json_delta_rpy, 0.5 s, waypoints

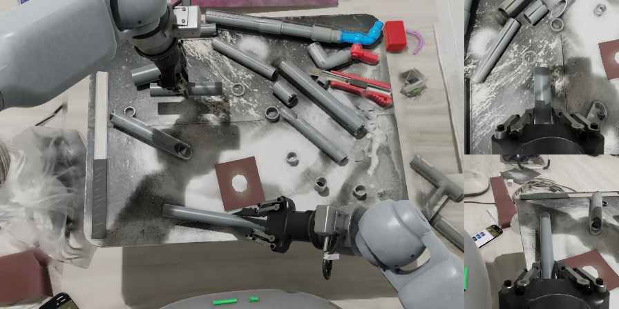R 325 5 27, 23 76 -61, 97 -20 11, 21. L 574 84 58, -1 -17 -99, -100 3 0, 26. Camera 124 18 986, 32 -2 -95, -5 -100 0

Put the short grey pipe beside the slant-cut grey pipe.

{"right": {"position": {"x": -0.1, "y": 1.9, "z": -6.0}, "rotation": {"roll": 0.1, "pitch": 0.1, "yaw": 0.1}, "grip": 0.00}, "left": {"position": {"x": 7.4, "y": 0.3, "z": -26.5}, "rotation": {"roll": 0.0, "pitch": 0.0, "yaw": 1.5}, "grip": 0.00}}
